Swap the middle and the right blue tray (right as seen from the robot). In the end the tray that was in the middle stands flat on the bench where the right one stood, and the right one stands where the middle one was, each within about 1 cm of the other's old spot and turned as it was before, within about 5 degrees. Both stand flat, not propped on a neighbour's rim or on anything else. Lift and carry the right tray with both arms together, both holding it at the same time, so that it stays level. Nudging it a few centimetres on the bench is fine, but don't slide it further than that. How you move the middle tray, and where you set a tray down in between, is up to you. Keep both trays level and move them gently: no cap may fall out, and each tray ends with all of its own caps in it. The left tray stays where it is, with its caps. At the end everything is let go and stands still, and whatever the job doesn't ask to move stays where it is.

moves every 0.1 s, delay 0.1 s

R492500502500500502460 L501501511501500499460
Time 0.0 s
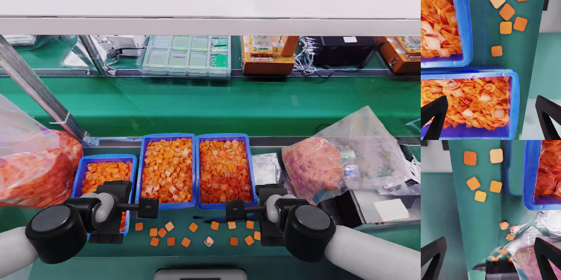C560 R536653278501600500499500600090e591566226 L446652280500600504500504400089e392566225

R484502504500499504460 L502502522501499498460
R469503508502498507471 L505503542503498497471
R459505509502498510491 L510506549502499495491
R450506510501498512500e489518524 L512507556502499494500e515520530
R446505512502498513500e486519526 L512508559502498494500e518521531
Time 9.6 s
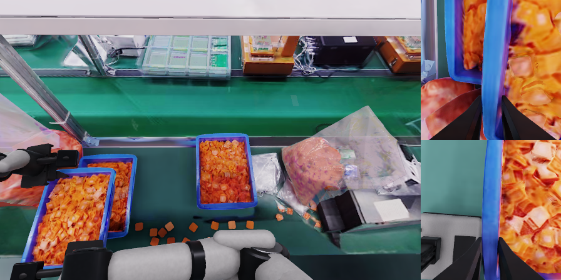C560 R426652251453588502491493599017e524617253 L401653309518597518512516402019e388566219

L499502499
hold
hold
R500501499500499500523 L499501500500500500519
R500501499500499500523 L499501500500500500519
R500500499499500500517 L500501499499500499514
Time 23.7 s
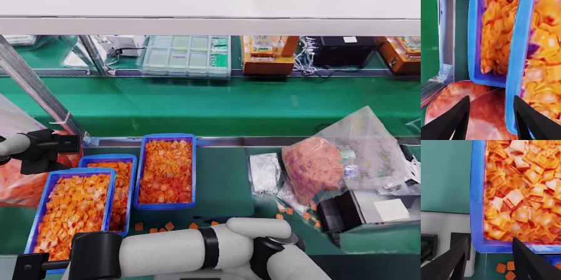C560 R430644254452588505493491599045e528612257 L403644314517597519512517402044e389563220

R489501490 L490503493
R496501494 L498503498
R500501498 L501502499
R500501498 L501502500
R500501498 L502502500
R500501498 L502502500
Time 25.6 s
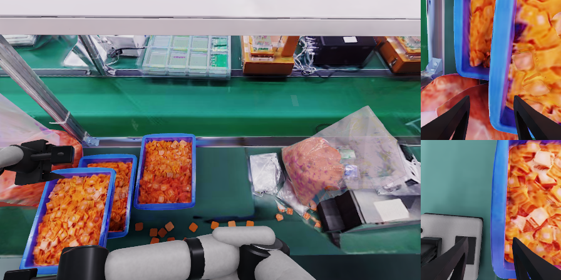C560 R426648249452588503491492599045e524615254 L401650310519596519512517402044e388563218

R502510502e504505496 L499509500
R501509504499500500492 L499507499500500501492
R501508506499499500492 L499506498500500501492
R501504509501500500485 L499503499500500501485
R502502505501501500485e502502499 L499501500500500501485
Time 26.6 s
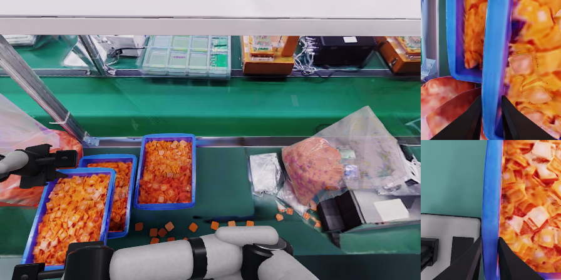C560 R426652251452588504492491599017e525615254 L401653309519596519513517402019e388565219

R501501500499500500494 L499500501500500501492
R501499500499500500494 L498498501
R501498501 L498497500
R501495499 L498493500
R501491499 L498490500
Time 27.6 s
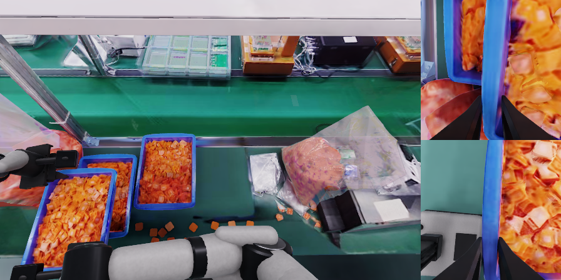C560 R428650251454589501490493599017e525615254 L402651308519597517512515402019e388564218

R496491504 L496489503
R496493504 L496491503
R496493504e497503498 L496491503
R496493503e497504498 L496491503
R496492503 L496491503
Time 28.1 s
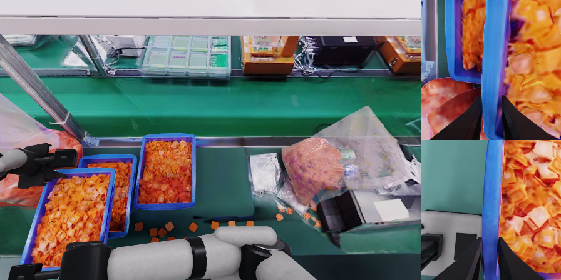C560 R428649250454589501490493599017e524615254 L402651308519597517512515402019e388563218

R497493503 L496492503
R498496503 L497495502
R499497502 L498498501
R499498501 L499498501
R499498501
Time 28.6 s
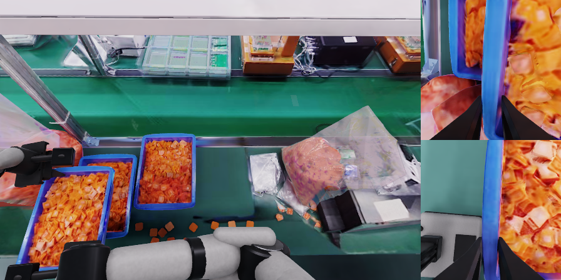C560 R427647251453588502491493599017e524616254 L401649309518597518512516402019e388562218

hold
hold
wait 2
R506500503 L507501503
R513500505 L513501505
R525502509 L525500510
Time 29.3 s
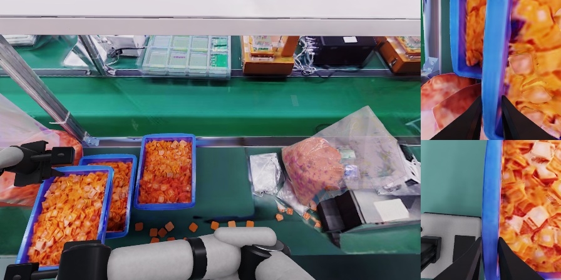C560 R428646251452588503491492599017e526615254 L401648309518597518513516402019e388563218

R533504512 L534501513
R543504516 L545501516
R551505518 L551502518
R557505520 L558502520
R560505521 L561502521
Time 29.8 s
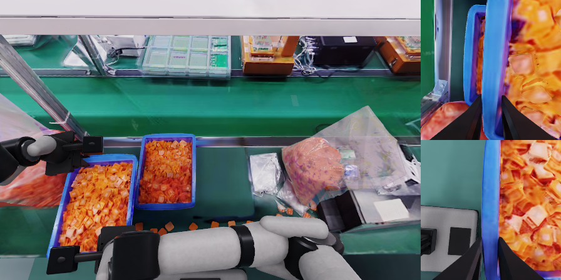C560 R449646260451587503491491599017e549603256 L421648317517597518515515402019e392569228

R561505522e563444488 L563500522
R561504522e557442480 L564500522501503499490
R562504522 L566501521501503498490
R563504521 L565502520500503499490
R563504521 L566502520500503499490
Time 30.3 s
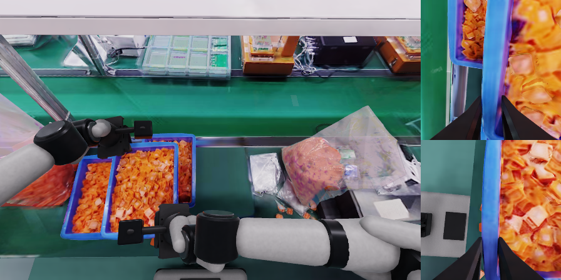C560 R476646271451587503491491599017e575581247 L449648329517597519514517402019e403578243

R563503521 L566500520500503499490
R563503520e523461463 L566501519
R563504521e517465465 L565500519
R562502521 L566500519
R563503520499502498490 L566499519501503499490
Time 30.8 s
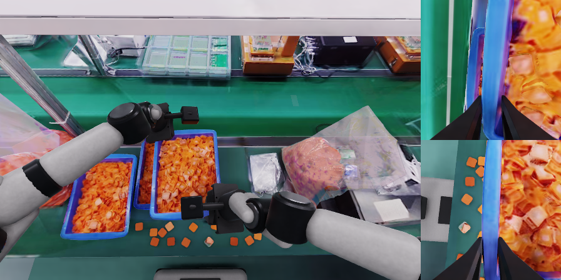C560 R503646282451587504490491599016e588565231 L477649340517597518514516402019e423584258

R557506518 L561502517501503499490
R551509516 L555504516
R540516511 L544512510
R532520507 L536517506
R522528503 L527527501
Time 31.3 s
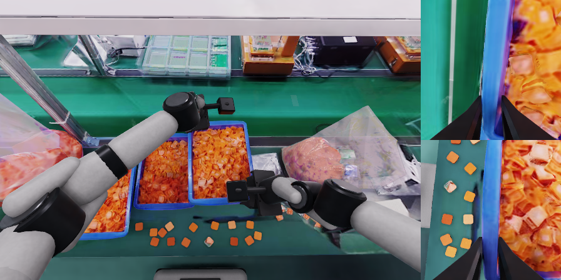C560 R522650290452587505491489599016e591563225 L495652348517597519514517402019e443586265

R517533501497501499490 L520532500
R511533499 L513532498
R507531499 L510529498
R507525500 L508523500
R507520500 L510517500
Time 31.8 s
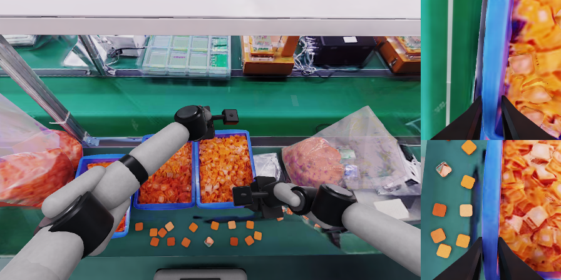C560 R525664291452588503490491599016e591570228 L499667349517597518514515402019e451592265

R507515500 L509512500
R507512500 L508509500
R503509500 L505507500
R498507500 L501506500
R498506500 L501506500
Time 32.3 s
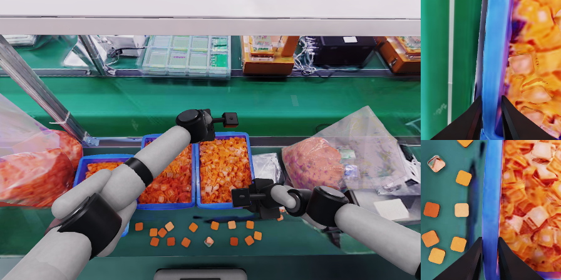C560 R525669292452588504491491599016e590573230 L499670350517597519513517402019e453594265

R500506500 L503507499
R502505500 L504506498
R503503500 L504506498
R503502501 L505504498
R503501500 L506504498
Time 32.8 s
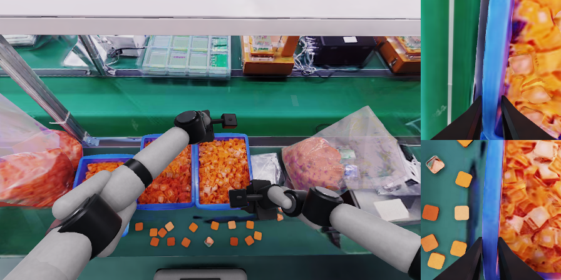C560 R524671291453588503491492599016e590575231 L498671350518597519513516402019e453594265

R503501500 L506504498
R503502501 L505504498
R504502501 L503502500
R503501500 L502502500
R503501500
R504501500
R503501500
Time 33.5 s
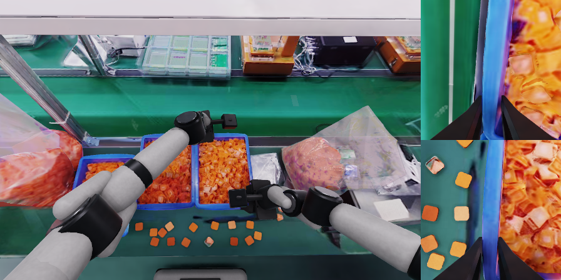C560 R524671291452588503491492599016e590575231 L499672350518596519512517402019e453595265

R503501500
R503501500
R503501500
R503501500
R502501500
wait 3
R501500500500501500523 L501500500500500500520
R501500500501500500523 L501500500500500500520
R500500499500500500517 L501499498499500500514
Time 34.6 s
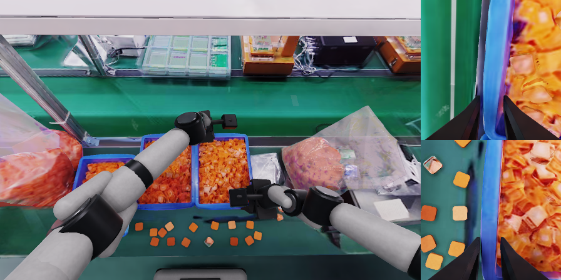C560 R525671292452588504492491599036e589575231 L499672350518596520512518402035e453595265

R499500497 L499500498
R498500497 L498500499
R498500497
R498501498
R499496498 L499492497
R499491497 L500484496
R500483496 L498470494
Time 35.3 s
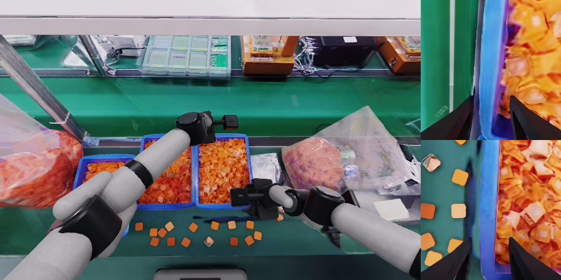C560 R525670292452588504492491599037e590574230 L500671349518596519512517402037e452594265

R499478495 L493460492
R502473493499500500508 L485461486501499501508
R504469492499499500508 L477466481501499501508
R510468492499500499505 L467477471500499501505
R512469492 L461483466
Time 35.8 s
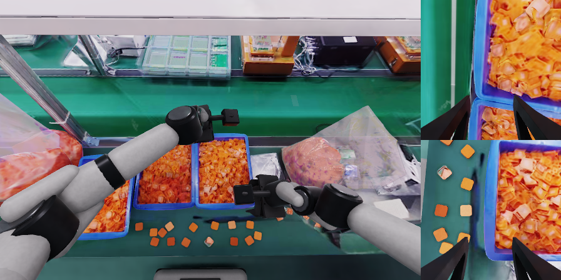C560 R526657291452588505492490599045e591566225 L497654340519596520511518402044e436589263

R513475492 L460489467
R512480493 L463490471
R508487494 L473492479
R505490495 L480496485
R501494496 L489499494
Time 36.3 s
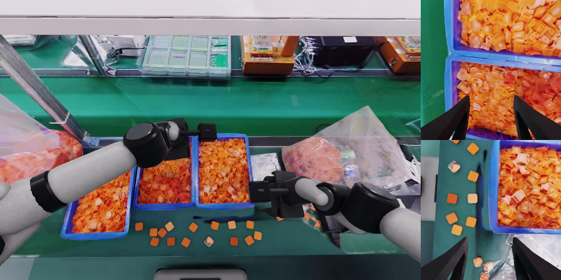C560 R533647288454588505493491599045e592557218 L481647325518596520512518402044e416585255

R498497497 L497500497
R496498497
R496499497
R496499497
R496499497
R497499498
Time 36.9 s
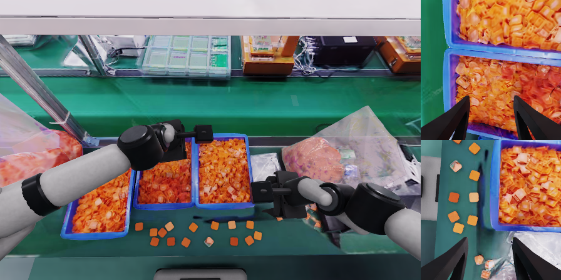C560 R533646288453588505493491599045e592557217 L480647324518596520512518402044e415584254

hold
hold
hold
hold
hold
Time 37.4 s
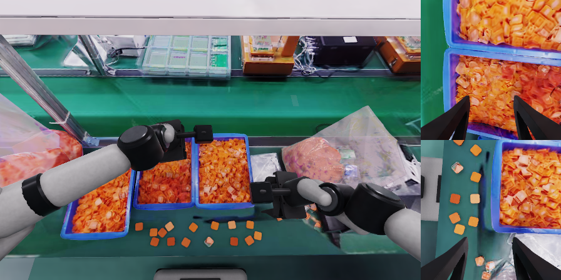C560 R533646288453588504493491599045e592557217 L480647324518596520512518402044e415584254

hold
hold
hold
hold
hold
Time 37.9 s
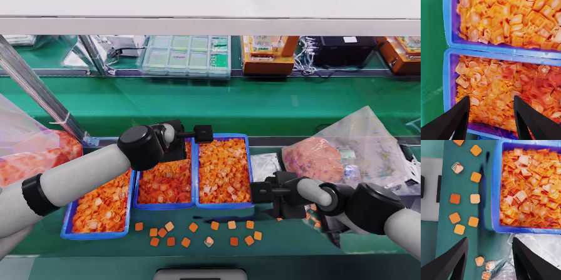C560 R533646288453588504493491599045e592556217 L480647324518596520512518402044e415584254

hold
hold
hold
hold
hold
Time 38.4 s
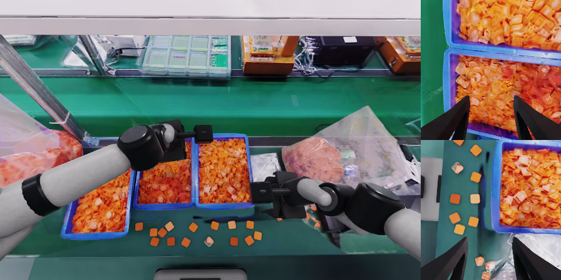C560 R533646288453588504493491599045e592556217 L480647324518596520512518402044e415584254

done
